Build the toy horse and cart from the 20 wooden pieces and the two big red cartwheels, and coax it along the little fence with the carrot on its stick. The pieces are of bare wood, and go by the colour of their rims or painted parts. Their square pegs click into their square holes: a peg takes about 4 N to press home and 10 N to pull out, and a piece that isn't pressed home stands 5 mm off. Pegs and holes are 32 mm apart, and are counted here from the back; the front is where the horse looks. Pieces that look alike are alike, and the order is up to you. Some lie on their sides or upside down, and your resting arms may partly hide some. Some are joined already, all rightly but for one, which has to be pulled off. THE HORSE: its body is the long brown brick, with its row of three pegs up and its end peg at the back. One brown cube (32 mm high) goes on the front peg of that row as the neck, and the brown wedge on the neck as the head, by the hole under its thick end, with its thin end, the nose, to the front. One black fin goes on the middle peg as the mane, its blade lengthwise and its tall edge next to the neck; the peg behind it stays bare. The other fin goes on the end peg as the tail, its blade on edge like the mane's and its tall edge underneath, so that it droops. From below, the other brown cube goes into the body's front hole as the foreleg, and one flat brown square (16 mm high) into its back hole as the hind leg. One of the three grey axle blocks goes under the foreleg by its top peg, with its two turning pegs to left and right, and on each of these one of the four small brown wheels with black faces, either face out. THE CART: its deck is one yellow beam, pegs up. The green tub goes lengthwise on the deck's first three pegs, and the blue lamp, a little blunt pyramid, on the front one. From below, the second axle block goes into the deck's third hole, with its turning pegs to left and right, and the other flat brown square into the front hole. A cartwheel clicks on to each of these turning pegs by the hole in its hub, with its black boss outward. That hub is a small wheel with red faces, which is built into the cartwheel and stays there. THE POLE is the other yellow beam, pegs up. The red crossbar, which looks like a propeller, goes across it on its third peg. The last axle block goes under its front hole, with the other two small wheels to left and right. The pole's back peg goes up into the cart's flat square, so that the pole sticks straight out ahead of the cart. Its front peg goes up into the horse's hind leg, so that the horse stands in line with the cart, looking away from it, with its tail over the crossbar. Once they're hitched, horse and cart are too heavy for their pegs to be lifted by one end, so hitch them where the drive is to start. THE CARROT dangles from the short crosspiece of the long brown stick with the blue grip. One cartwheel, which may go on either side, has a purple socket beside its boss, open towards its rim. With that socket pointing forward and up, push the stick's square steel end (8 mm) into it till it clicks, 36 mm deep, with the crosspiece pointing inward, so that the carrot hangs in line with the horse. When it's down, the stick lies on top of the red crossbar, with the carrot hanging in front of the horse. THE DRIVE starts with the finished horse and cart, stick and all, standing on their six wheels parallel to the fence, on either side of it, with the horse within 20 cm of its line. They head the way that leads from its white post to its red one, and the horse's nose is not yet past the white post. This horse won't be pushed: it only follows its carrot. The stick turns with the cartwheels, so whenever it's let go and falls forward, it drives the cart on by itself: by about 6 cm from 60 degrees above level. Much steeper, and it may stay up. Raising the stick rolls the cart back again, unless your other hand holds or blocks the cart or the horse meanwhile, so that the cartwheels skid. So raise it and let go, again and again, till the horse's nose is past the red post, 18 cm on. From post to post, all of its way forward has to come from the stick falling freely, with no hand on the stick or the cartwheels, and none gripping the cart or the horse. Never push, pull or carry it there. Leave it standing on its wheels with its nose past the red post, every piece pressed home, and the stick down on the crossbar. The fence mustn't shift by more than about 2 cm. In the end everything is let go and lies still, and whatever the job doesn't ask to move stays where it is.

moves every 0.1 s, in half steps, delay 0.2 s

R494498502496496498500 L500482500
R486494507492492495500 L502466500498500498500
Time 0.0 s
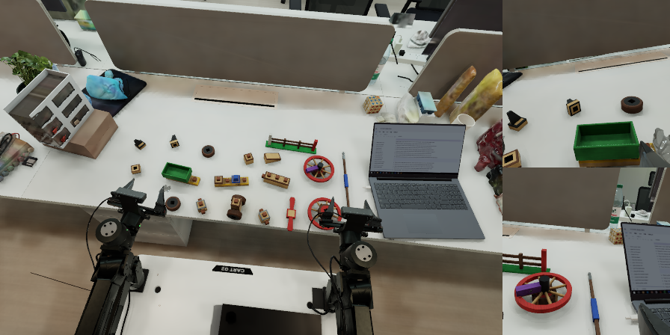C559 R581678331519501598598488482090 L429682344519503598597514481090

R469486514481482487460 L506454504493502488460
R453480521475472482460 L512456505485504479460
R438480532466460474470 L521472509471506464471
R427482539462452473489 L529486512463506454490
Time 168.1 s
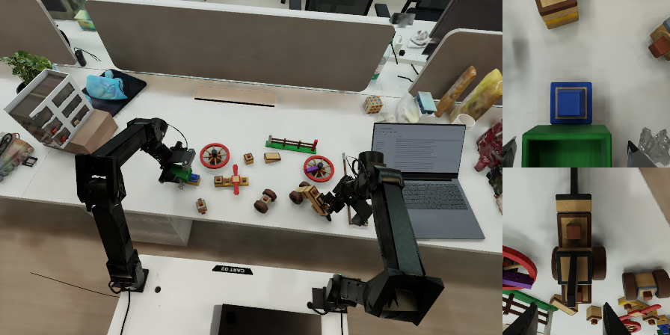C559 R570689338472592528428499430044 L450712368547587487475499403074

L500502502
L500502502498498498460
L500502502498498498460
L500502502498498498460
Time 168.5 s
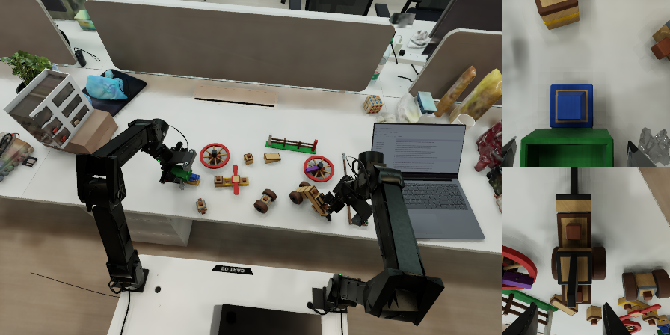C559 R570689338472592528428499430044 L450712368547587487475500403060

L500504500498498500460
L500504500498500500460
L500502500500500500460
hold
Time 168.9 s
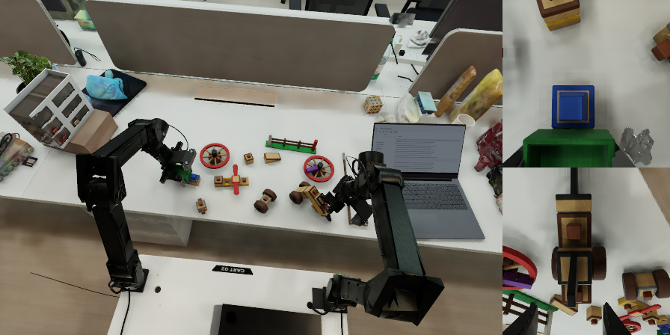C559 R570689338472592528428499430044 L451712369547587487475499403052

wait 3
L500492500
L498480500
L502466500
L506458500502498500490
L520442499504492502490
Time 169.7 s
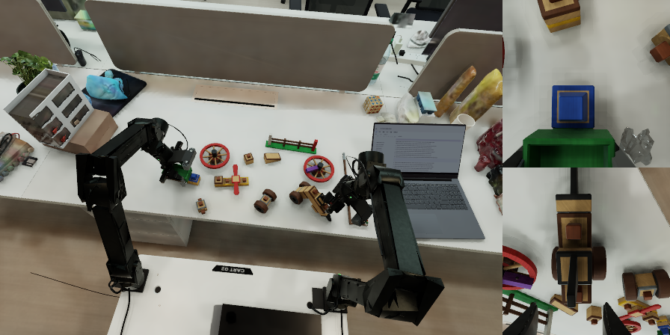C559 R570689338472592528428499430044 L451710369548587487476498403052

L534428498508488501490
L558418492508478501490
L573416487506470502490
L583452486502466500490
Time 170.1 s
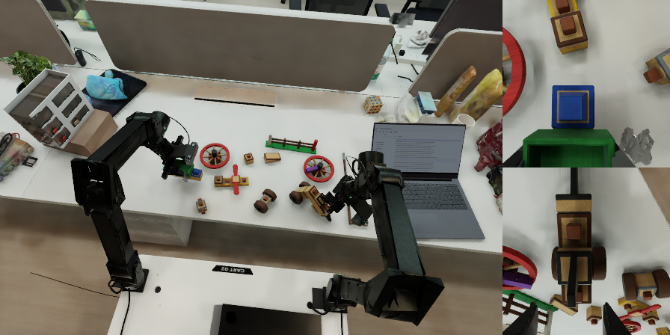C559 R570689338472592528428499430044 L459697367548587493485501401052

L581488488498466498490
L556514496496474500490
L536514502500482500490
L517506507504490500490
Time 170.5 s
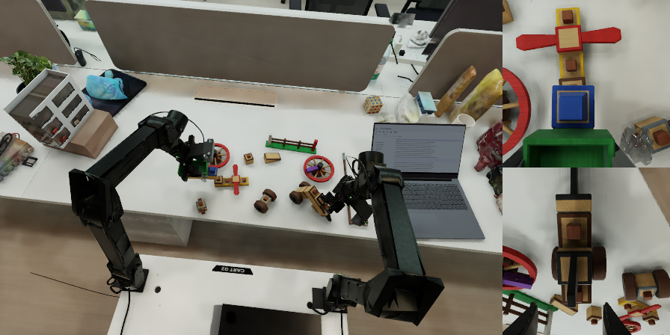C559 R570689338472592528428499430044 L472696363549587498500498400052

L505502508504494500490
L501498508506498500490
L499500508
L497496510506498500490
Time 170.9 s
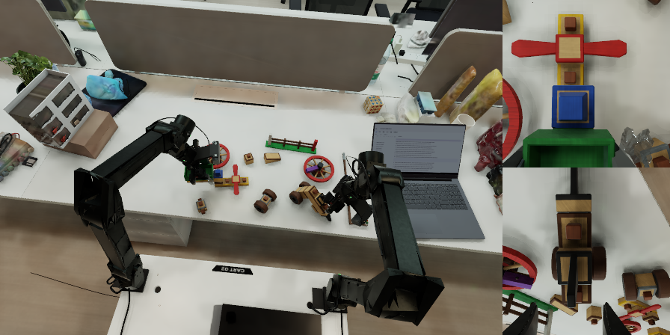C559 R570689338472592528428499430044 L473699363549587499505496400052

L497494512506498500490
L497494510
L499492508
L500492506
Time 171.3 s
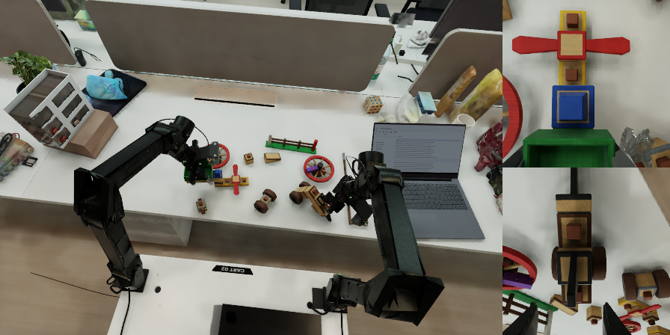C559 R570689338472592528428499430044 L473699364549587500506497400052

L500492506
L500492506
L500492506
L500492506
L500494504
L500496502
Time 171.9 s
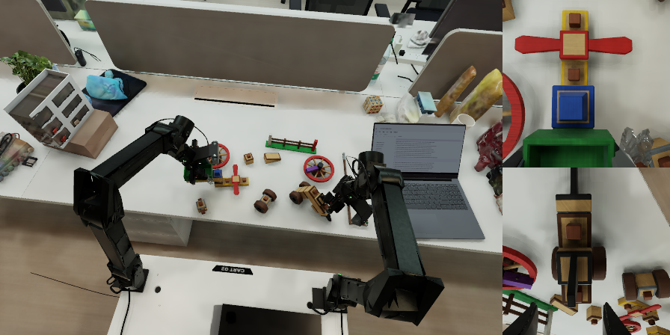C559 R570689338472592528428499430044 L473699365549587501506498400052

L502496502
hold
hold
hold
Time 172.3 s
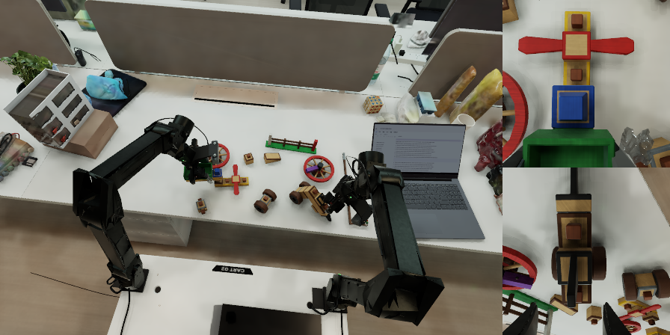C559 R570689338472592528428499430044 L473698365549587502506499400052

hold
L500506500
L498510500
L498512500
L498512498
L498510500
L498510500
L498508500
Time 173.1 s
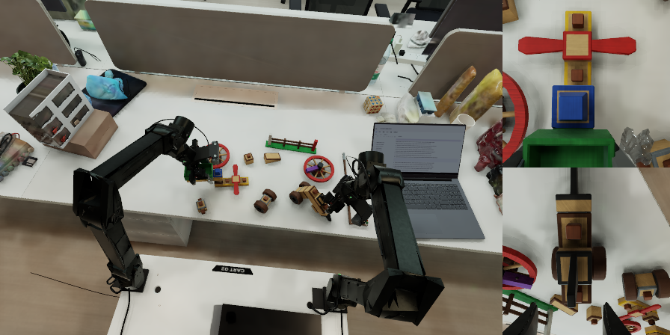C559 R570689338472592528428499430044 L473700365549587502506499400052

L498510498
L498510498
L498512498
L498512500
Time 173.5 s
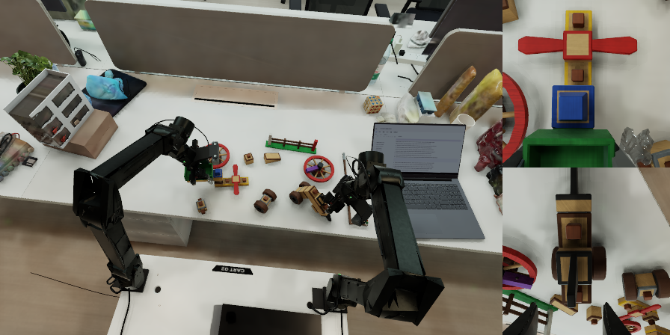C559 R570689338472592528428499430044 L473700365549587502506499400052

L498512500
L500512498
L500514496
L498514498
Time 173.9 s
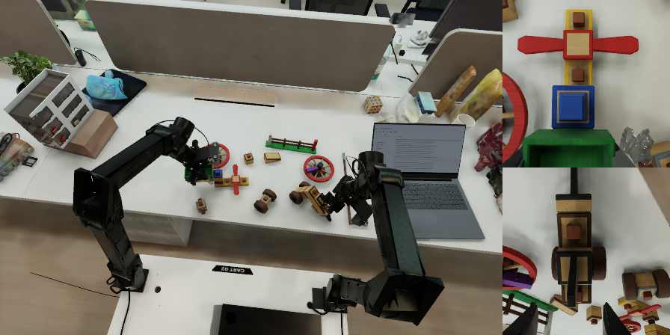C559 R570689338472592528428499430044 L473701365549587503506500400052

L498516502
L494524498
L492530495494498504490
L487534491495498510490
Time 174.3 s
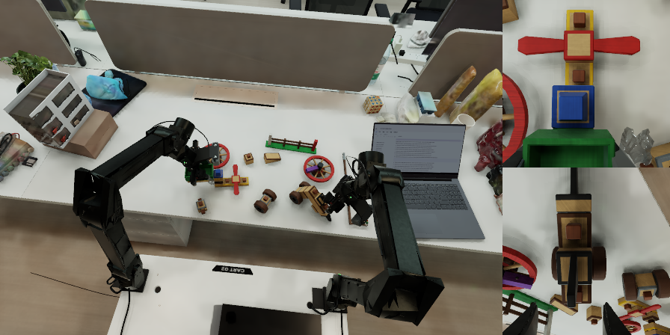C559 R570689338472592528428499430044 L473701366551586503506500400052

L485536489493498513490
L485534489493498513490
L485534489493498513490
L485534489493500513490
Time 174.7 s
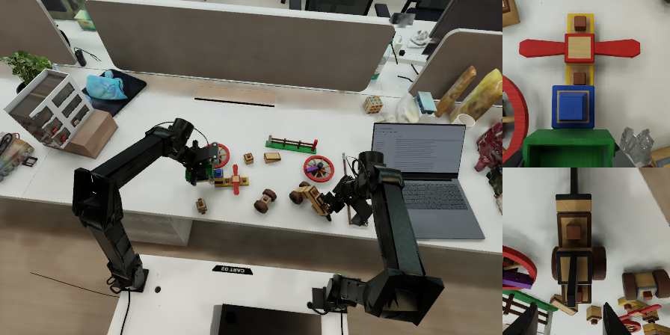C559 R570689338472592528428499430044 L474701366552586503506500400052

L485534489493500513490
L485534489493498513490
L485534489493498513490
L485534489493498513490
L485534489493500513490
L485534489493500513490
L485534489493498513490
L491512493495500510490
L498492494496500506490
L497484492496500506490
L500480494
L502478494
L500480494498502500490
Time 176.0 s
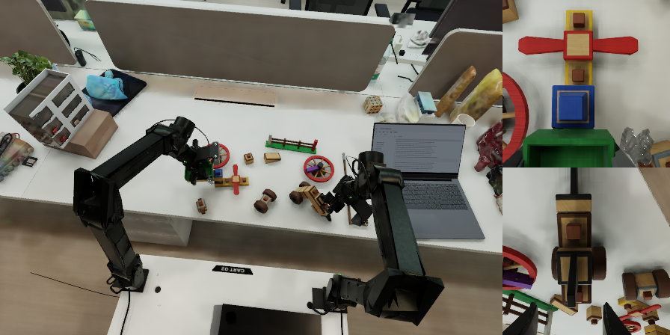C559 R570689338472592528428499430044 L473699365549587503505500400052

L500492496
L502504494
L498510498
L496512500
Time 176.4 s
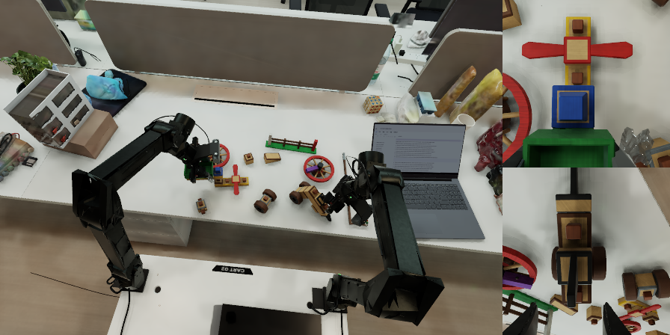C559 R570689338472592528428499430044 L474697365548587502505500400052

L494510502498498500490
L494510500
L496510500
L498508500
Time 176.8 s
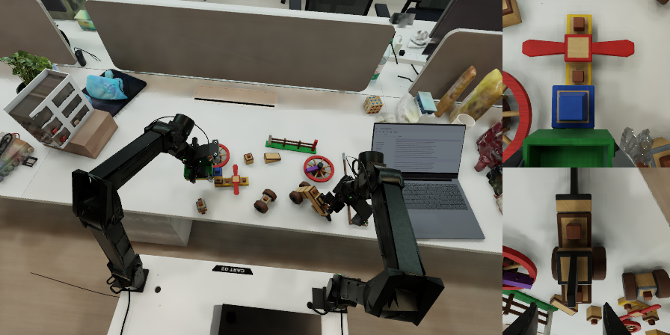C559 R570689338472592528428499430044 L473697365548587503506500400052

L500508498
L500508498
L498508498
L500506498
L500504500
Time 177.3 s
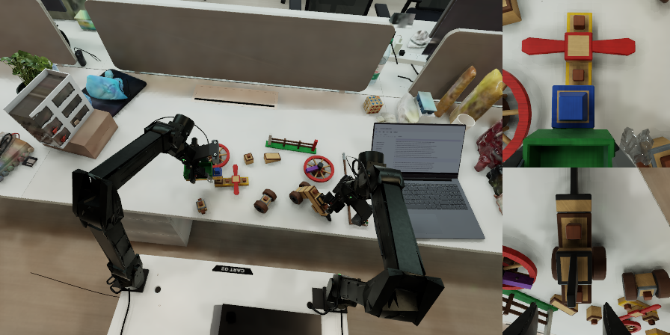C559 R570689338472592528428499430044 L473698365548588502506499400052

hold
hold
hold
hold
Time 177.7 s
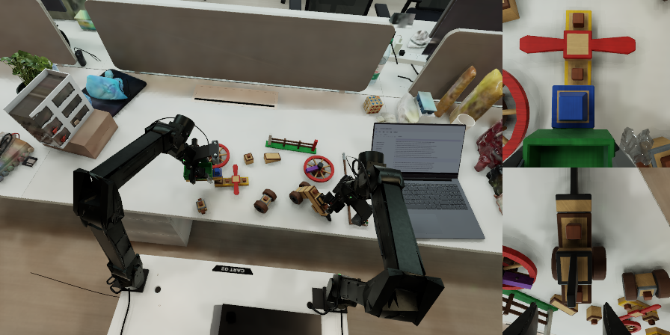C559 R570689338472592528428499430044 L473699365548588502506499400052

L500504498
L500508498502500498490
L500510498
L500504502
L502498502
L502498500
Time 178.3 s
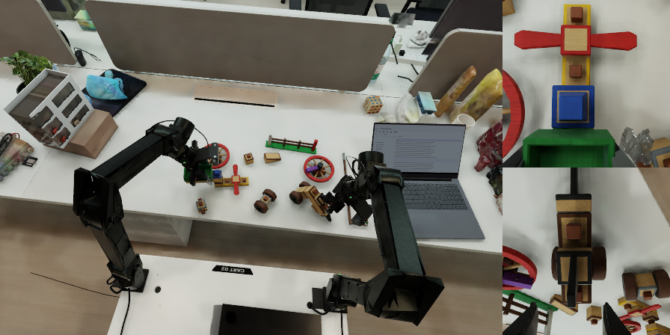C559 R570689338472592528428499430044 L472701365548588502506499400052

L502498498
L500500498
L500500498
L500500500
